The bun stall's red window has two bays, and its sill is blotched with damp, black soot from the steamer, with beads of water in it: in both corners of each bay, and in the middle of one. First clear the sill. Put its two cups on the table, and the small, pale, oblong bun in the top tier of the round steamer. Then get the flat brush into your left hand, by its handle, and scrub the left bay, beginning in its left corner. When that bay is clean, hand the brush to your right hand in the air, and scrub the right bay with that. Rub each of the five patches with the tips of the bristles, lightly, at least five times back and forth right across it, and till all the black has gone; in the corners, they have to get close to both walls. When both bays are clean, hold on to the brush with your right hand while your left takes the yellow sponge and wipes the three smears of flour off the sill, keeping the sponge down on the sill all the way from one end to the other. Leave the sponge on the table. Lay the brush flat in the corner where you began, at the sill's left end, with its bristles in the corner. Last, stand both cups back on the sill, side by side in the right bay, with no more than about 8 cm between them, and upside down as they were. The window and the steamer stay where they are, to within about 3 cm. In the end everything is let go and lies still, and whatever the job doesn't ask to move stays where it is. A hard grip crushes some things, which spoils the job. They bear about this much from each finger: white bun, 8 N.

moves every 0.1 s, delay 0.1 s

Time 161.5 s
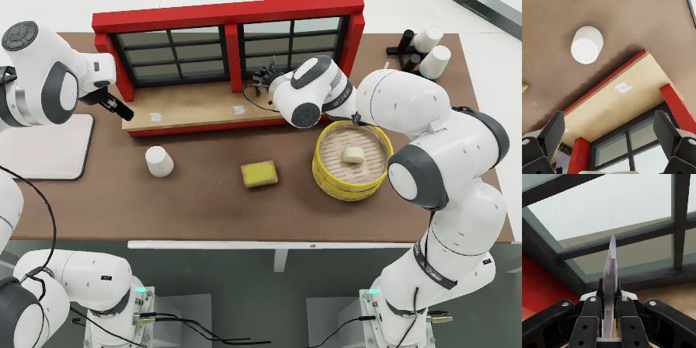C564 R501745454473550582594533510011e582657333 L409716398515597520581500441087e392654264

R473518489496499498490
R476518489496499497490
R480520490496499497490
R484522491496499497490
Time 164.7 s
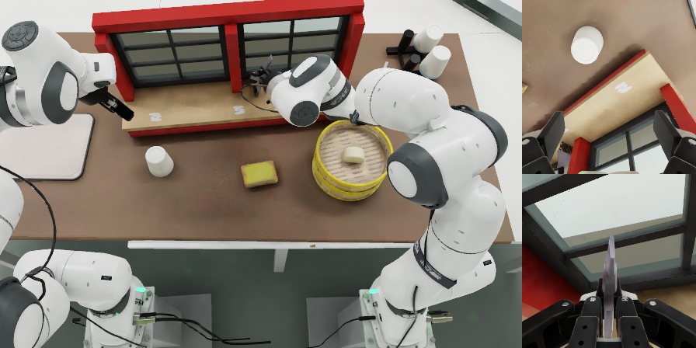C564 R502745455472551581594533511011e582657334 L409716398515597520581500441087e392654264

R499511490497501498490
R474511490498500498490
R471512491498500498490
R463513490498500497490
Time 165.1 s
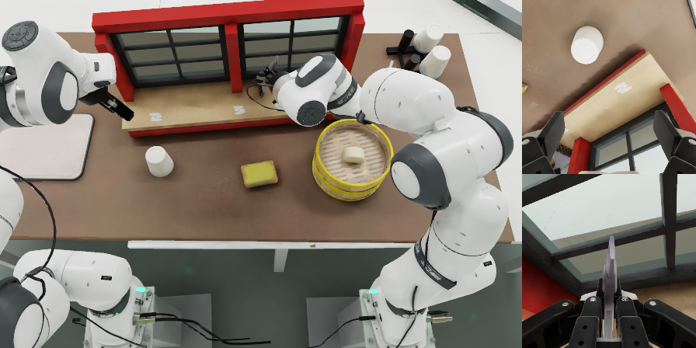C564 R503745454472552581594534510011e583657333 L409716398515597520581500441087e392654264

R459515489497500498490
R454514488497500497490
R462516490497499498490
R491517494498499497490
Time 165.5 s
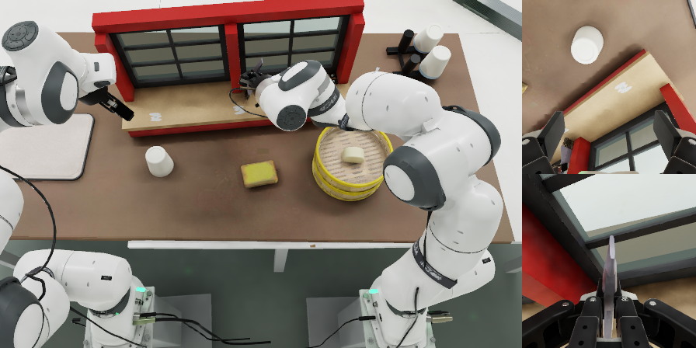C564 R492745452473551582594534510011e580658334 L409716398515597520581500441087e392654264

R517518496497499498490
R533518496496499498490
R536517496496499498490
R548516498496500498490
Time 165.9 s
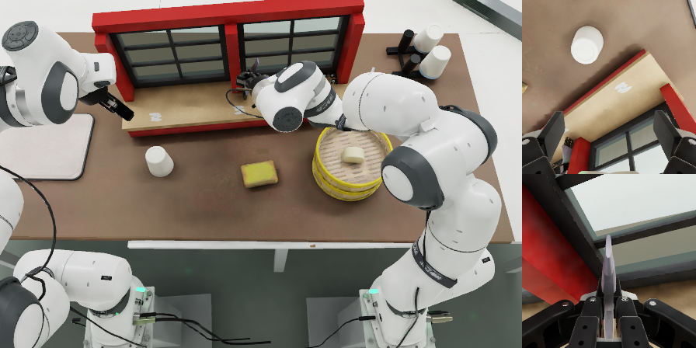C564 R491745452472550582594533511011e579658334 L409716398515597520581500441087e392654264

R557515497496501498490
R564514496496501498490
R556513494496501497490
R549512493497502491490
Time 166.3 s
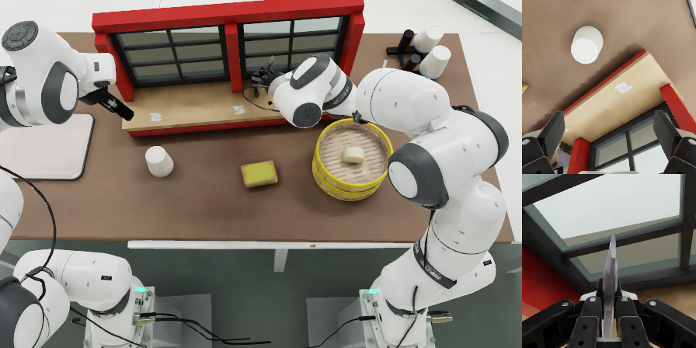C564 R503745455471550581593534512011e583657334 L409716398515597520581500441087e392654264

R542511492498502485490
R538510491499501480490
R539510490499501478490
R541511491500502477490
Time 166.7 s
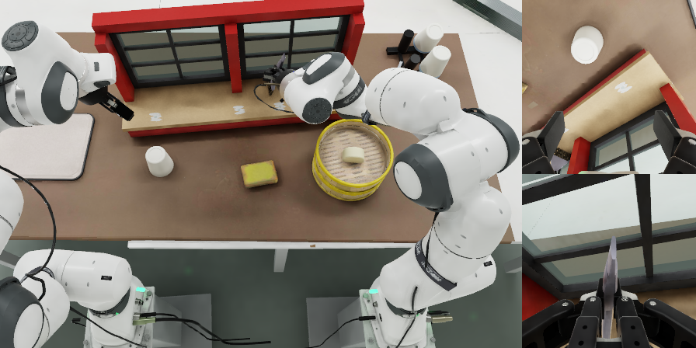C564 R511745456477553582596524512011e585655331 L409716398515597520581500441087e392654264

R543511490500502477490
R544511490500502476490
R545512490500503476490
R545515490499503476490
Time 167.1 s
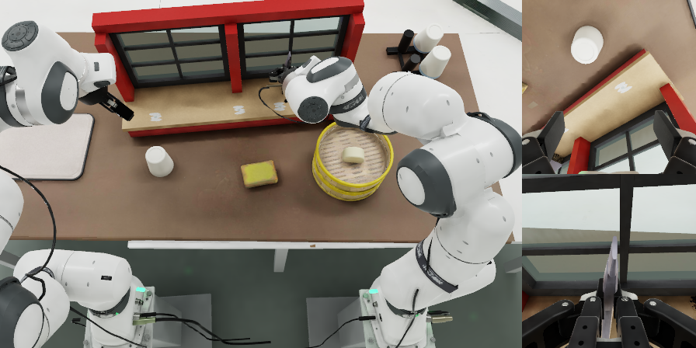C564 R519744457488554583599503513011e585654328 L409716398515597520581500441087e392654264

R544518490499503477490
R544516490498502477490
R545514490498503477490
R553515492497503482490
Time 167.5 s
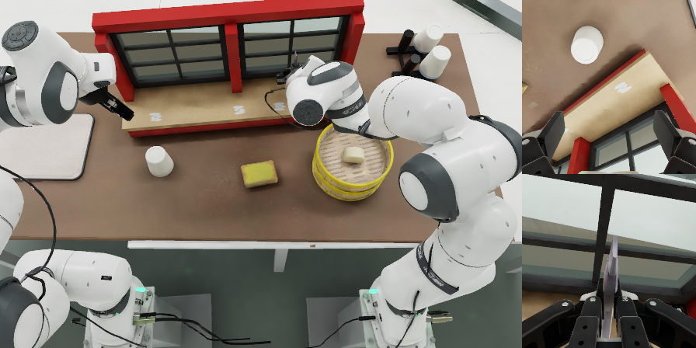C564 R526744458499552585598482512011e586653326 L409716398515597520581500441087e392654264

R560513493496503488490
R565514494495503493490
R555511493495502495490
R554510492496501497490
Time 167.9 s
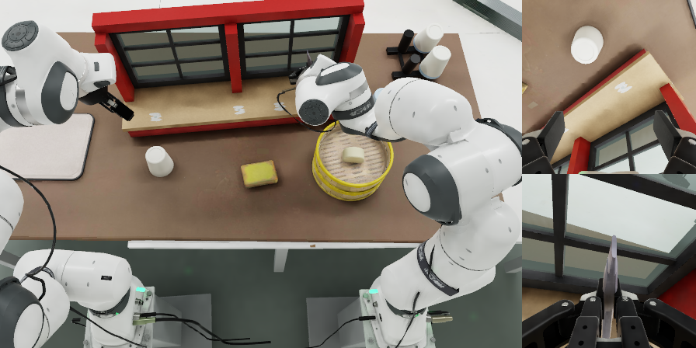C564 R538744459507552585596472509011e587652324 L409716398515597520581500441087e392654264

R555510491496500497490
R558510491496500498490
R548512489496501499490
R519513489496501500490
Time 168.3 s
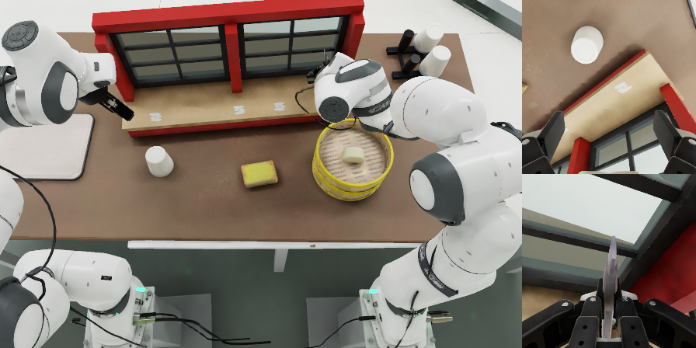C564 R551744460507552585595470510011e590651323 L409716398515597520581500441087e392654264

R491515489497501500490
R474514491497502500490
R473514491497502500490
R464514490497501500490
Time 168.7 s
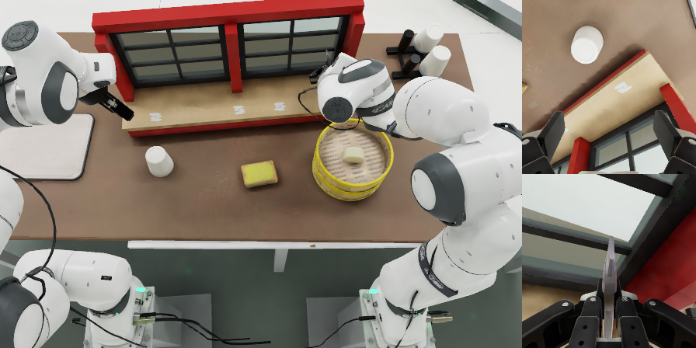C564 R550745460508552585595470510011e590651323 L409716398515597520581500441087e392654264

R459513491496501500490
R454512491496501500490
R464512493496500500490
R494512496496500499490
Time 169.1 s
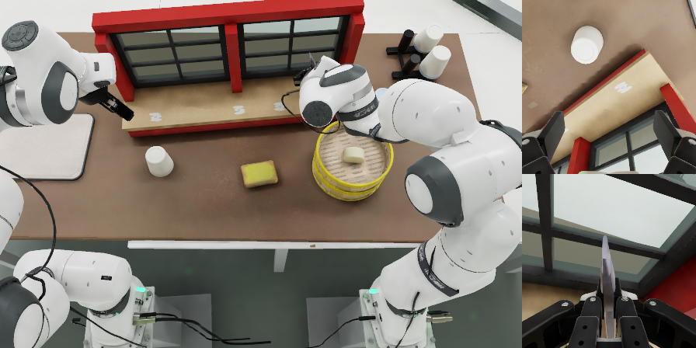C564 R538745458508551585595470509011e588652323 L409716398515597520581500441087e392654264

R523512499495501499490
R543511500495501499490
R541511498495500499490
R547510497496500499490
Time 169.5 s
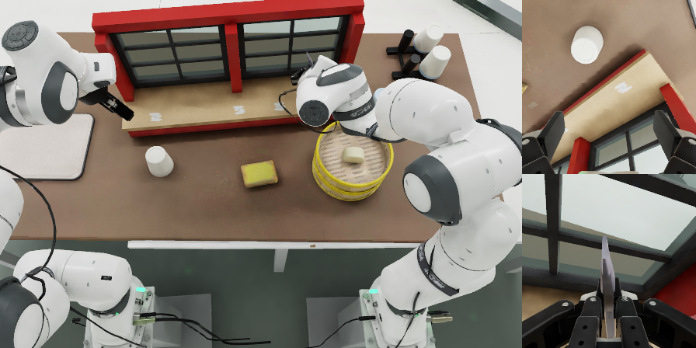C564 R539745459507551585595471509011e587652324 L409716398515597520581500441087e392654264

R554511496496501499490
R561510497496501499490
R553508495496502499490
R524508492496502500490
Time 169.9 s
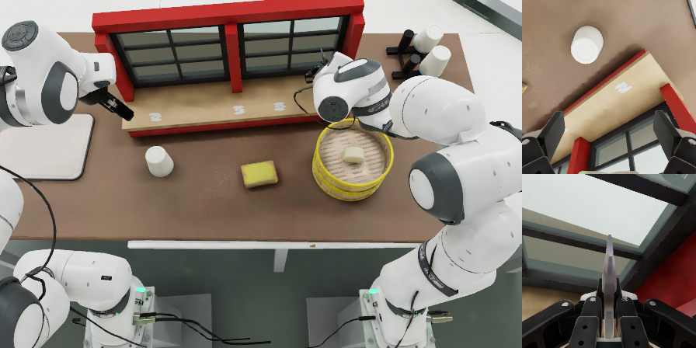C564 R550744461506552585595470511011e590651323 L409716398515597520581500441087e392654264

R493505489497502500490
R475506489498502499490
R474506489497502499490
R467507489497501498490
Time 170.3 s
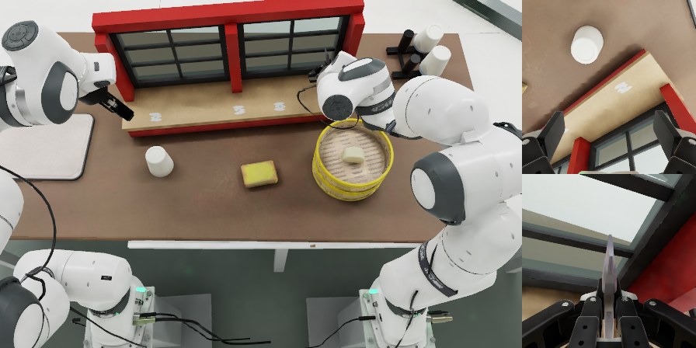C564 R549744460507553585595471510011e590651323 L409716398515597520581500441087e392654264

R464506490497501498490
R459508491497501498490
R468507494
R496507496
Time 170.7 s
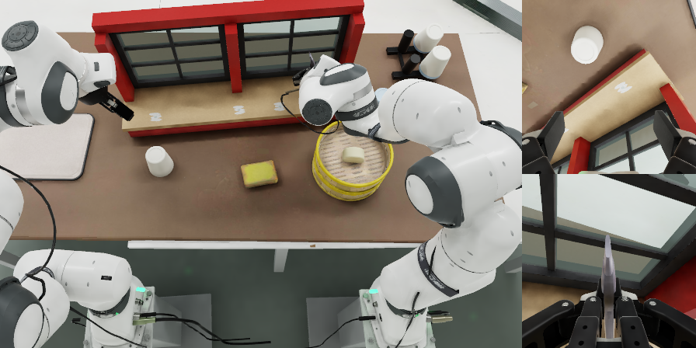C564 R538745457507552585595471510011e588651323 L409716398515597520581500441087e392654264

R524507497497500499490
R542507497497501499490
R543507495497500499490
R543507491497500500490
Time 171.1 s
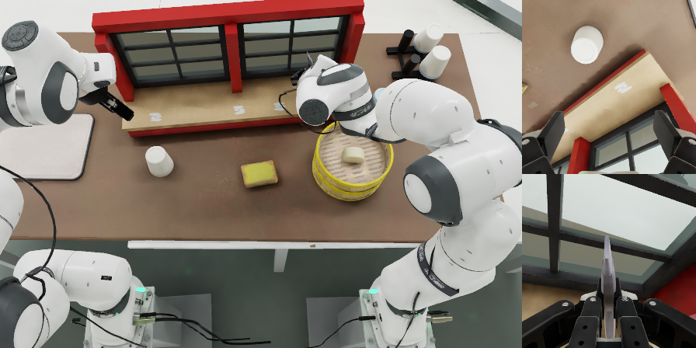C564 R540745459508552585595470510011e587652324 L409716398515597520581500441087e392654264

R538506487497500501490
R534505486497501501490
R531507485497501501490
R527509485
